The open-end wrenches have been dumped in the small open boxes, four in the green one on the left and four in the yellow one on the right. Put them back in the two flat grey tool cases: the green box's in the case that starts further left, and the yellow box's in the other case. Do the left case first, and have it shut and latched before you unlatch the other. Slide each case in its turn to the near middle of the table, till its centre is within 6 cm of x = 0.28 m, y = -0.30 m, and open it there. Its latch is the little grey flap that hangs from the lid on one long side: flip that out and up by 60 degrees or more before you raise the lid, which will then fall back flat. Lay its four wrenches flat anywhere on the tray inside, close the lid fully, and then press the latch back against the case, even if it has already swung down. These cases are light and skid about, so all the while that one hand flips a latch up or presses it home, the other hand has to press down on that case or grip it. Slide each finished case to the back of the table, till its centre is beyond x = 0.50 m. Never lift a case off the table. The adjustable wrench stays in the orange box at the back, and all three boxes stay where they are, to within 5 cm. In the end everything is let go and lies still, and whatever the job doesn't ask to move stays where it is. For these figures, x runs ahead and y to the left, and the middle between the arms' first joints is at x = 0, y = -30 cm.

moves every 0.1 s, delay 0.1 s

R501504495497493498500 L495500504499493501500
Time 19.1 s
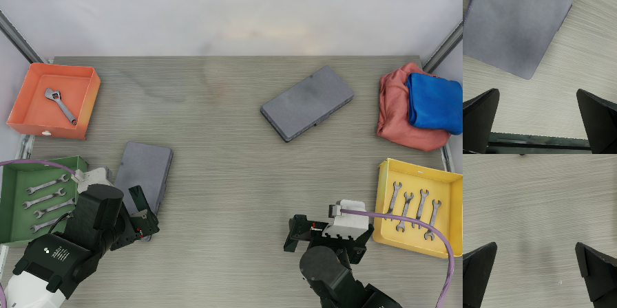C568 R545682283506552585599508488092 L448689285503586551593478530093

R502507489494485496500 L490501509498487502500
R511511480490474493492 L481501519496474504500
R518512473487465492492 L474498530496465506500
R524511471486462492487 L467493540497456508500
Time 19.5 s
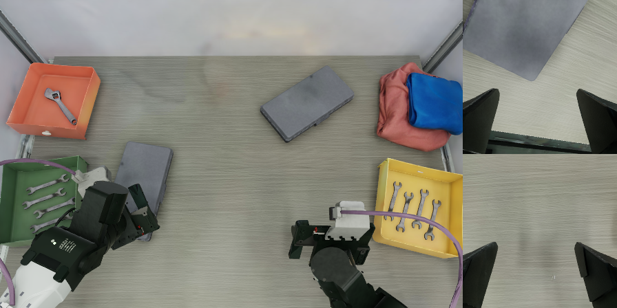C568 R548684280495557582600505503085 L446692288493589545588484545093

R523512469486460492493 L463493542497452509500
R516513475488467493492 L460495541496451510500
R510511480491474494500 L459497538495450511500
R499507486494481497500 L459500537495452511500
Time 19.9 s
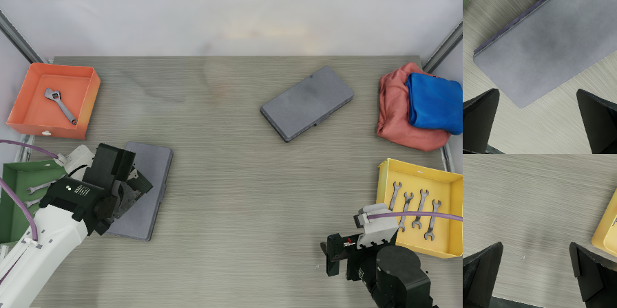C568 R560686274482566573597501524076 L438692303469590532562493578093

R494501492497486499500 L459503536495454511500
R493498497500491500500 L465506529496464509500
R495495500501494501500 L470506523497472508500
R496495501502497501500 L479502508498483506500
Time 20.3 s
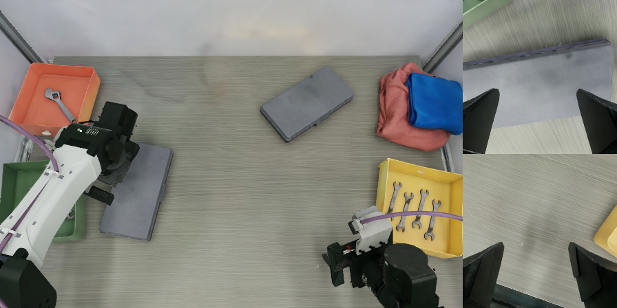C568 R558687271475569568594500534076 L431696316455588514529500596093

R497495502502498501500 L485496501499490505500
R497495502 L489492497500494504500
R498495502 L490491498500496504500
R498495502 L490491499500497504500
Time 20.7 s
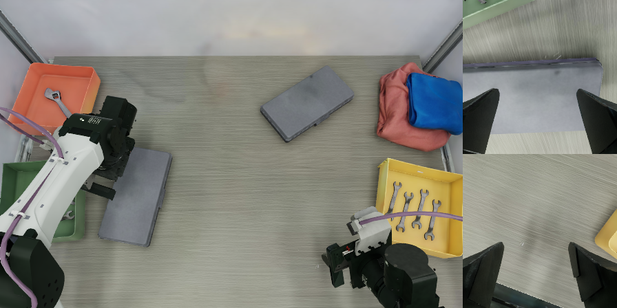C568 R558687271474569568594501535076 L429698317453588510523501597093

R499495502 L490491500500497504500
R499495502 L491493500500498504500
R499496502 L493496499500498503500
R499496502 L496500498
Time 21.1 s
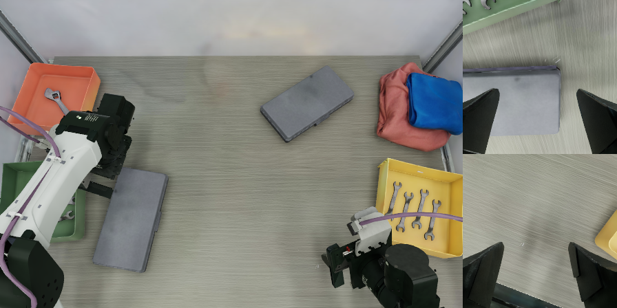C568 R558687271474569568593501535076 L427695317451586509521501598093

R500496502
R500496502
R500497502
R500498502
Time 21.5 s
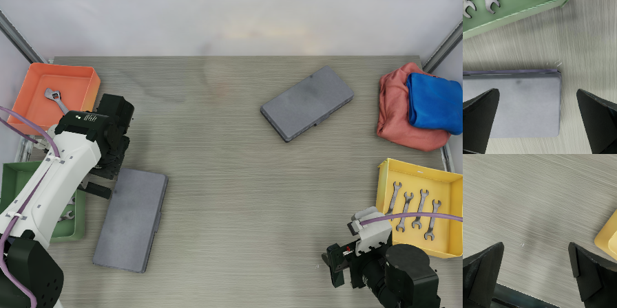C568 R558686271474568568593501536076 L427695317450586509520502598093

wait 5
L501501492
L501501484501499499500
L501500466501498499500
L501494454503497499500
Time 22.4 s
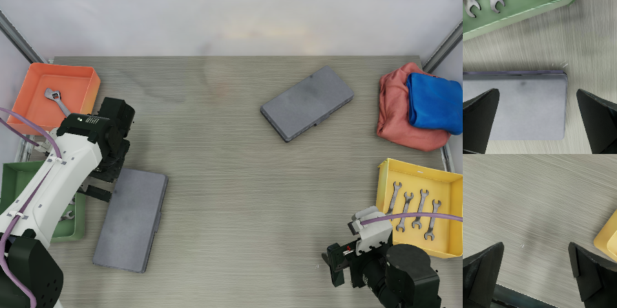C568 R558686272473567569593500536076 L426699312449586505519506598093

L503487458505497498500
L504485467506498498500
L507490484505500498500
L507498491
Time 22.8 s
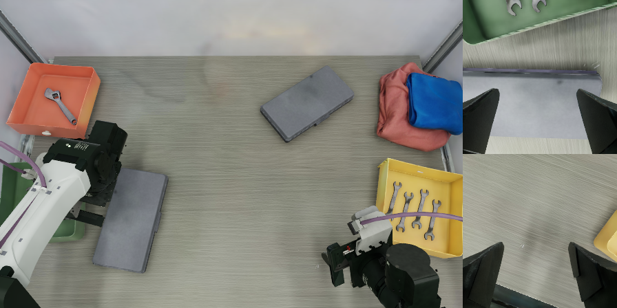C568 R558686272474568569593501536076 L424695300449586505516504599093

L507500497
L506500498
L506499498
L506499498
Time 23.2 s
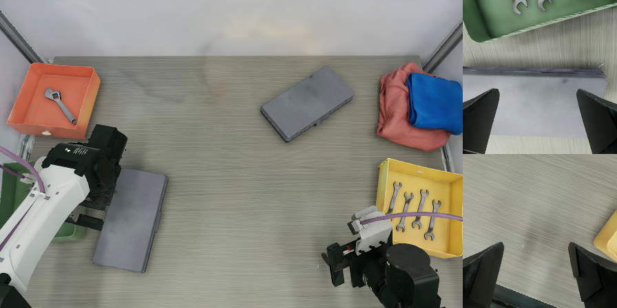C568 R558686272474568569593501536076 L424695299449586505516504599093

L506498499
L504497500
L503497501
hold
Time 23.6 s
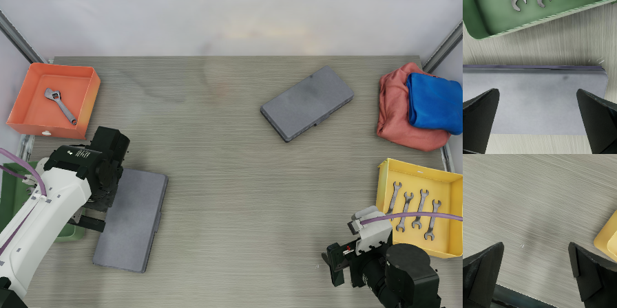C568 R558686272474568569593501536076 L425695299449586507517502599093

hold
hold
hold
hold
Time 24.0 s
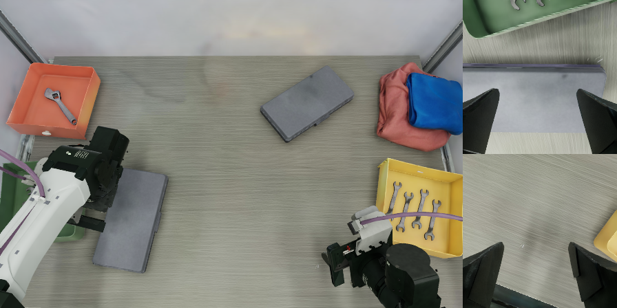C568 R558686272474568569593501536076 L426694299450586507517502599093

hold
L497507500500501497500
L495513501501502495500
L484527496501502490500
L474535493501503487500
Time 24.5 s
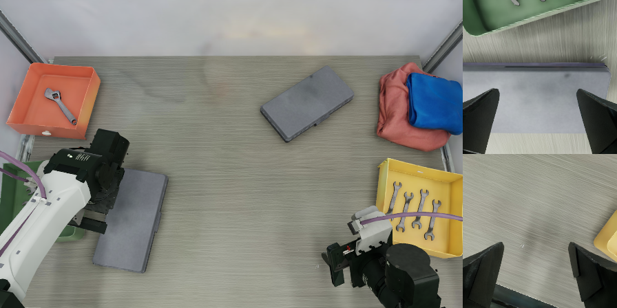C568 R558686272474568569593501536076 L426699297453588507518502598093

L472537495501501490500
L478535500502502494500
L490526508503504498500
L496521507502504499500
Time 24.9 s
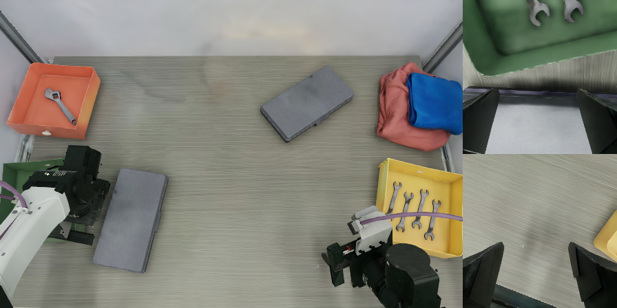C568 R558686272474568569593501536076 L417709293460592504515502599093

L498513506500502499500
L500510502
L508509496498496500500
L516509492498492500500
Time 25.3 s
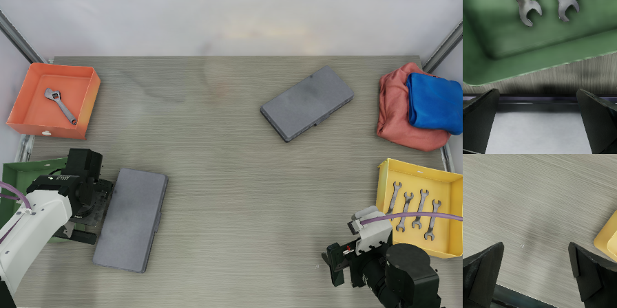C568 R558686272474568569593501536076 L418711294461592507516500599093

L531511486497486500500
L544513480496482500500
L552513487495481501500
L554510498494482501500
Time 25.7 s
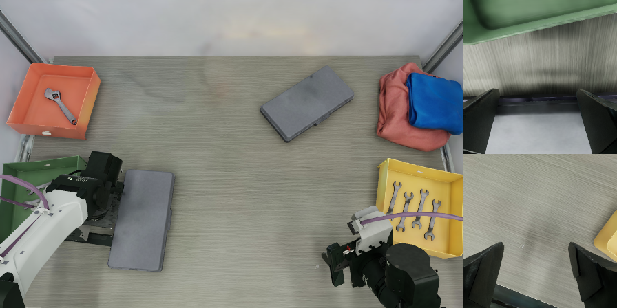C568 R558686272474568569593501536076 L430713292460592504506499600093

L554505519496489501500
L554501534498496500500
L554500535498510500500
L554501530497521500500
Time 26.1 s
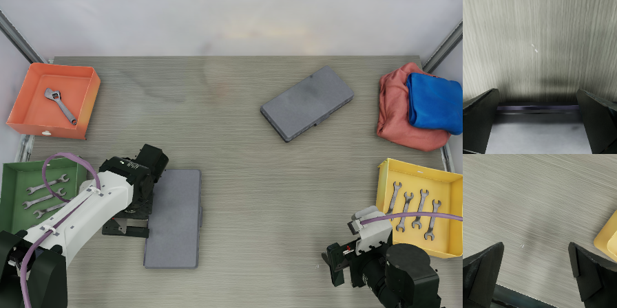C568 R558686272474568569593501536076 L448714301460592502503499600093

L555502518496529501500
L556502511496533502500
L557502505496535502500
L557502502496536503500
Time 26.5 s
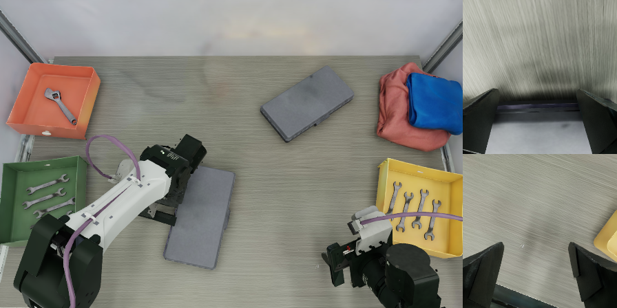C568 R558686272474568569593501536076 L467714306464592514530498595093

L550503498496532503500
L543504497497528503500
L529505496497521503500
L521505497497516503500
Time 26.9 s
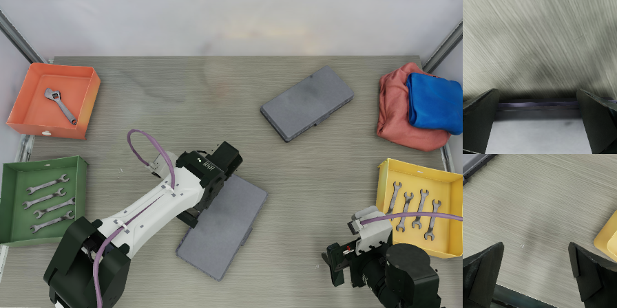C568 R558686272474568569593501536076 L482713304468592522555499583093

L511504500498510503500
L506504502498507502500
L502505502498505502500
L501505502498504502500
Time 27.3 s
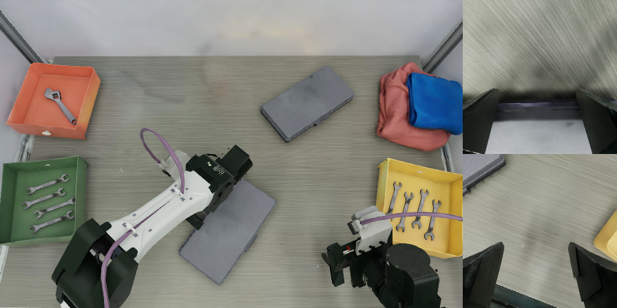C568 R558686272474568569593501536076 L485713303469592524560499580093

L502505502499504502500
L502505502499504502500
L501504502499503502500
L501503501
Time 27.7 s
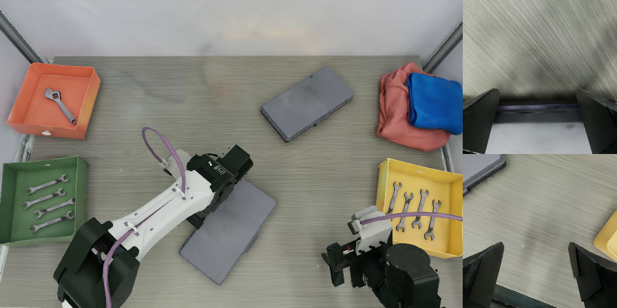C568 R558686272474568569593501536076 L485714304469592524562501579093

hold
hold
hold
hold
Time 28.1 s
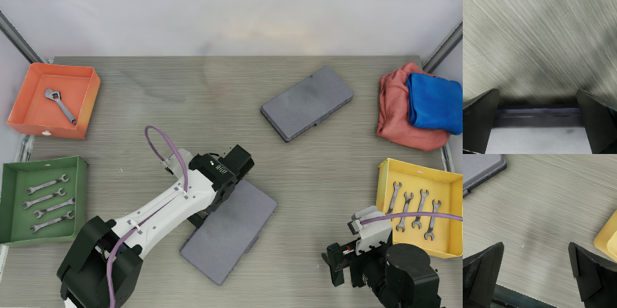C568 R558686272474568569593501536076 L485715304468592524563501578093

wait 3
L496494499499500501500
L493489498498500502500
L494470500499500502500
L495453502501501501500
L499451498507509501493
L500454490513519501493
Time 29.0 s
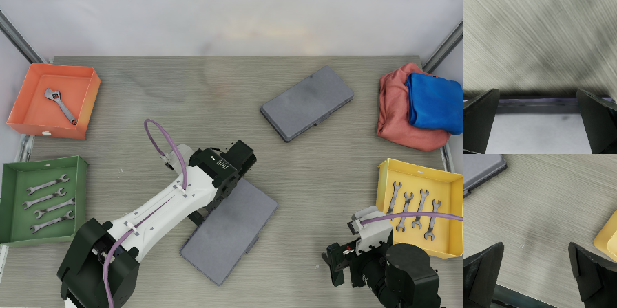C568 R558686272474568569593501536076 L486707305469592525565502576092

L499464477518528503486
L501472472522533503491
L503479475524535502486
L504484480525536502491
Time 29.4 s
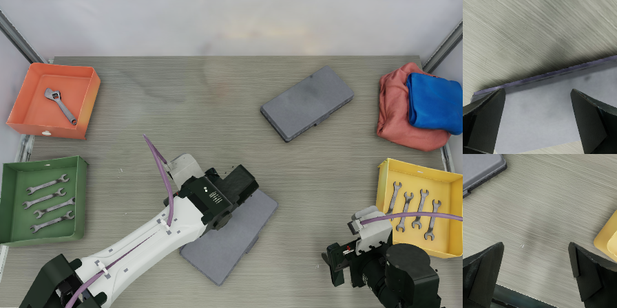C568 R558686272474568569593501536076 L484700291475586544585498552077

L505486482525536502486
L506485482526536501491
L508484481526536500486
L508483480526535500491
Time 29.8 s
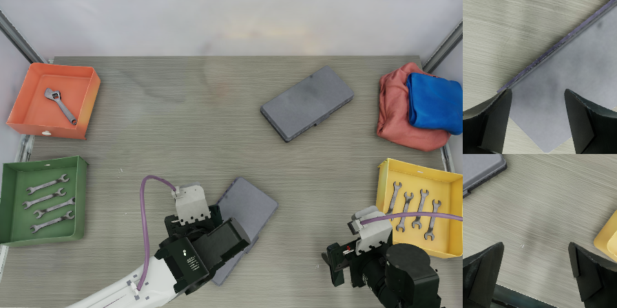C568 R558686272474568569593501536076 L483700279494576564599496514061

L508484480524533499487
L507485480523531499492
L506488486518523498492
L504490491514516497500
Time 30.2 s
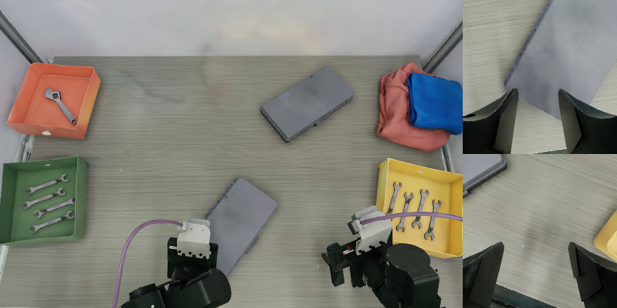C568 R558686272474568569593501536076 L482699268517565574598499478047

L505491500510508496500
L503493504507503496500
R490499502503496502500 L503494506505500496500
R480497505507493505500 L503494505504499495500
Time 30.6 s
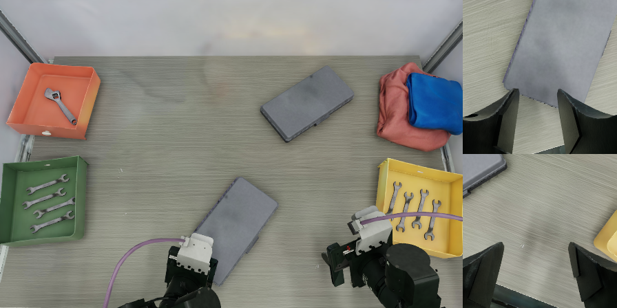C568 R558686272473568569593501536076 L483698267523561576596501471046

R457496506513485509500 L504499505504499494500
R437498506518478513500 L505502506504499493500
R422505502521472516500 L505511505504499494500
R416505502523470519500 L505518505503499494500
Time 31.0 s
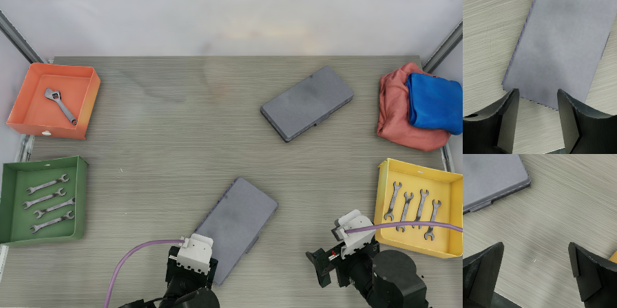C568 R543686273455555570584500554076 L483699268524559577596499470046

R420511502521473519500 L503520504502498496500
R425515501518476517500 L502518502502499496500
R444520499511482512500 L503511502502499496500
R461520496507488509500 L504509502502498495500
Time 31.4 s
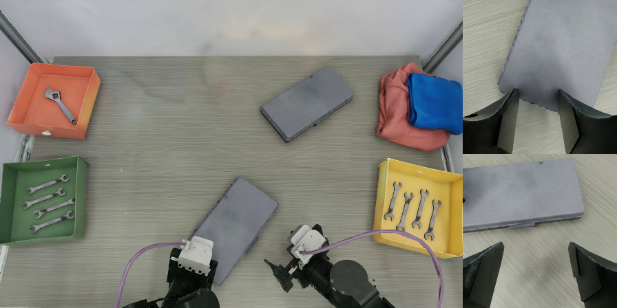C568 R522698273434545560567501574076 L483705268524559577596500471046

R478505498506493508500 L502509501501499497500
R486492498507496509500 L500512499
R492489498506497507500 L498512498
R496495495503497505500 L497512497
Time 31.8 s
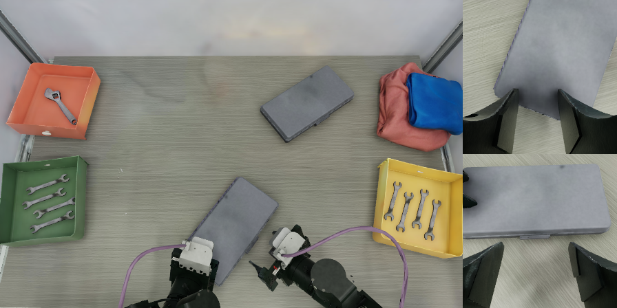C568 R517699274429539559564500577076 L484705269524556579596498472046

R499502493500497502500 L497512496
R500505491 L496512495497500500500
R500506492 L496512495497500500500
R500503494 L496512495497500500500
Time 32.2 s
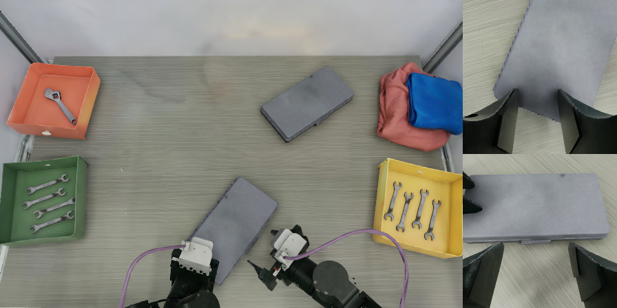C568 R517700273428538558563500578076 L484705269525555580596498472046

R499500497 L496512495497500500500
R499498499 L496512495496501501500
L496512495496501501500
L496511495496501502500
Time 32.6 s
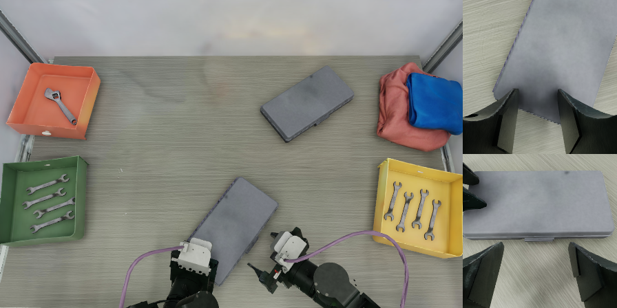C568 R517700272427537557562501578076 L484705269525553581596497473046

L496511495495501502500
L495512494495501503500
L495512494495501502500
R498501502502500502500 L496512494495501502500
R496501504505499504500 L495512494495501502500
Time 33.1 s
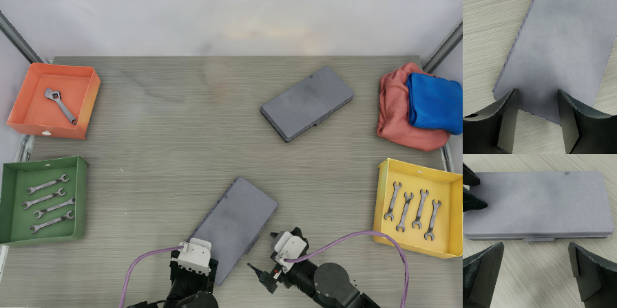C568 R516699272427537557562501578076 L484705269525553581596497473046

R496514506505498504500 L495512494495501502500
R496525507504498503500 L496512494495501503500
R496530508503499502500 L496511494495501503500
R495526509504500502500 L496511494495501502500
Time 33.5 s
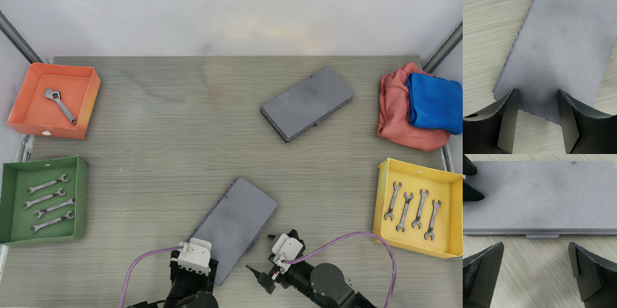C568 R516711271426540554560503580076 L484705269525553581596497473046

R491511514506500503500 L495512494495501502500
R488503516506501504500 L495512494495501503500
R488500516505501502500 L495512494495501503500
R487503516503501501500 L495512494495501502500
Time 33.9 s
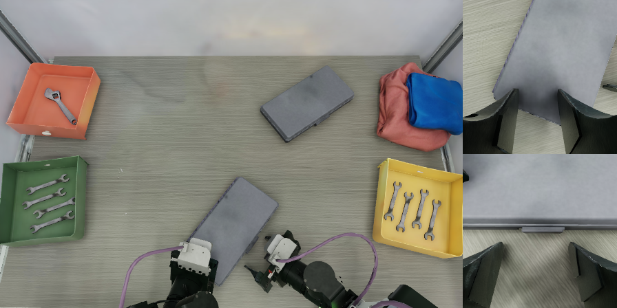C568 R514716273425537555560502580076 L484705269525553581596497473046

R489504513 L495512494495501502500
R492505510 L495512494495501503500
R496505507 L495512494495501503500
R498505506 L495512494495501502500
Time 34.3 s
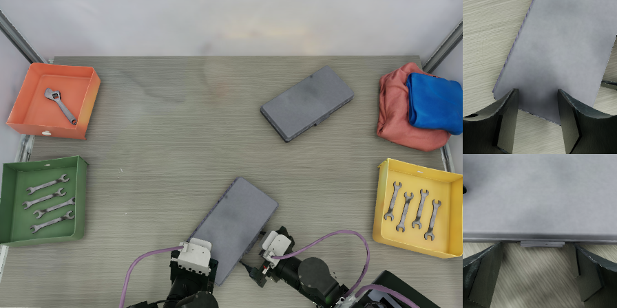C568 R512716275424535555559501581076 L484705269525553581596497473046

R499505506499502498500 L495512494495501503500
R499505506499502498500 L495512494495501503500
R500505505499502498460 L495512494495501502500
R500505504499501498460 L495511494495501502500
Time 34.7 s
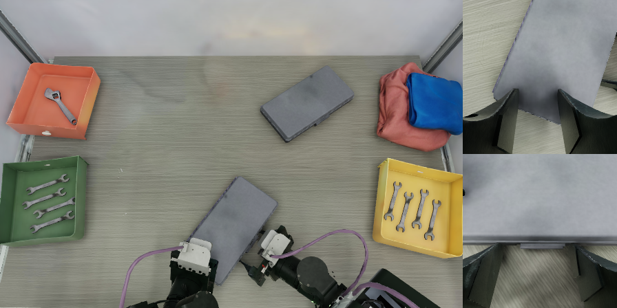C568 R511716276425535556560501580065 L484705269525553581596497473046

R501504501499500498468 L495512494495501503500
R501505499498500498486 L496511493495502503500
R501505499498500498486 L496511493495502503500
R501505499498500498486 L496511494495502503500
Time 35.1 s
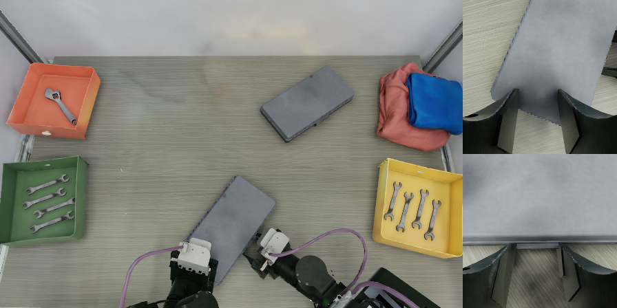C568 R511716277426535557561500579048 L484705269524553581596497473046

R501505499 L496511494495501502500
R501505499 L496511494495502503500
R501505499 L496511493495502503500
R501505499 L496511493495502502500
R501505499 L496511493495502502500
R501505499 L496511493495502503500
R501505499 L496511493495502503500
R501505499 L496511493495502502500
R501505499 L496511494495502502500
R501505499 L496512494495502503500
R501505499 L497511493495502502500
R501505499 L497511493495502502500
R501505499 L497511493495502502500
R501505499 L496511493495502503500
R501505499 L496511493495502502500
R501505499 L496511493495502502500
R501505499 L496511494495502502500
R505512496494500493490 L496512493495502503500
R508519492490500489490 L497511493495502503500
R512521490485500482490 L497511493495502502500
R516524487481500476490 L497511493495502502500
R517522485477500471490 L497511493495502502500
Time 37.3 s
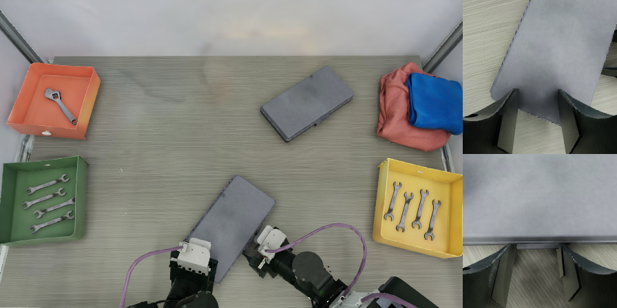C568 R511716277428543554560501580048 L484705270524552582596497473046

R519521483475500468490 L497511493495502502500
R519518482475501467490 L497511493495502502500
R520516482475501467490 L497511493495502502500
R520513483476501468490 L497511493495502502500
